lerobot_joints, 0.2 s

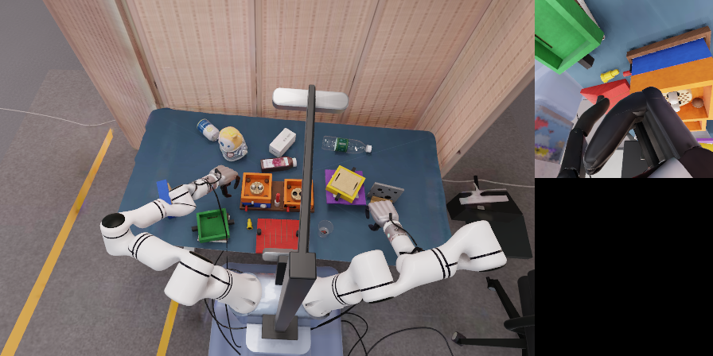R joints 21 -48 1 -124 -64 59 -36, 295 -332 158, 0 34 -94, 98 17 6, 22, tips -16 94 120, -32 113 146, -32 73 91, -46 74 76, -62 80 65. L joints -26 -71 -53 -103 -42 21 140, 407 189 144, -29 -44 -85, 90 -42 -9, 33, tips 18 89 120, 41 119 147, 35 74 84, 48 75 70, 64 78 60. Camera -183 38 1301, 49 1 -87, 4 -100 1
{"right_j1.pos": 21.5, "right_j2.pos": -48.3, "right_j3.pos": 1.4, "right_j4.pos": -124.4, "right_j5.pos": -64.2, "right_j6.pos": 59.1, "right_j7.pos": -36.1, "right_grip.pos": 23, "right_thumb_x.pos": -16.2, "right_thumb_y.pos": 93.5, "right_thumb_z.pos": 119.5, "right_index_x.pos": -32.4, "right_index_y.pos": 113.2, "right_index_z.pos": 146.0, "right_middle_x.pos": -32.2, "right_middle_y.pos": 73.4, "right_middle_z.pos": 90.8, "right_ring_x.pos": -45.9, "right_ring_y.pos": 74.1, "right_ring_z.pos": 76.3, "right_little_x.pos": -62.1, "right_little_y.pos": 79.9, "right_little_z.pos": 65.5, "left_j1.pos": -26.4, "left_j2.pos": -71.4, "left_j3.pos": -53.2, "left_j4.pos": -102.5, "left_j5.pos": -42.3, "left_j6.pos": 21.5, "left_j7.pos": 139.8, "left_grip.pos": 35, "left_thumb_x.pos": 17.6, "left_thumb_y.pos": 89.1, "left_thumb_z.pos": 119.7, "left_index_x.pos": 41.5, "left_index_y.pos": 118.6, "left_index_z.pos": 147.2, "left_middle_x.pos": 35.4, "left_middle_y.pos": 74.1, "left_middle_z.pos": 84.2, "left_ring_x.pos": 48.4, "left_ring_y.pos": 75.4, "left_ring_z.pos": 69.9, "left_little_x.pos": 64.3, "left_little_y.pos": 78.5, "left_little_z.pos": 60.1}

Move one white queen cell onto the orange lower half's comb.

{"right_j1.pos": 17.6, "right_j2.pos": -40.9, "right_j3.pos": 0.2, "right_j4.pos": -117.6, "right_j5.pos": -76.8, "right_j6.pos": 57.9, "right_j7.pos": -24.8, "right_grip.pos": 30, "right_thumb_x.pos": -16.1, "right_thumb_y.pos": 93.7, "right_thumb_z.pos": 119.2, "right_index_x.pos": -32.4, "right_index_y.pos": 112.8, "right_index_z.pos": 145.9, "right_middle_x.pos": -32.2, "right_middle_y.pos": 73.4, "right_middle_z.pos": 90.8, "right_ring_x.pos": -45.9, "right_ring_y.pos": 74.1, "right_ring_z.pos": 76.3, "right_little_x.pos": -62.1, "right_little_y.pos": 79.9, "right_little_z.pos": 65.5, "left_j1.pos": -33.8, "left_j2.pos": -79.2, "left_j3.pos": -53.1, "left_j4.pos": -95.6, "left_j5.pos": -38.5, "left_j6.pos": 21.6, "left_j7.pos": 140.1, "left_grip.pos": 42, "left_thumb_x.pos": 17.4, "left_thumb_y.pos": 89.4, "left_thumb_z.pos": 119.2, "left_index_x.pos": 41.5, "left_index_y.pos": 118.4, "left_index_z.pos": 147.2, "left_middle_x.pos": 35.4, "left_middle_y.pos": 74.1, "left_middle_z.pos": 84.2, "left_ring_x.pos": 48.4, "left_ring_y.pos": 75.4, "left_ring_z.pos": 69.9, "left_little_x.pos": 64.3, "left_little_y.pos": 78.5, "left_little_z.pos": 60.0}
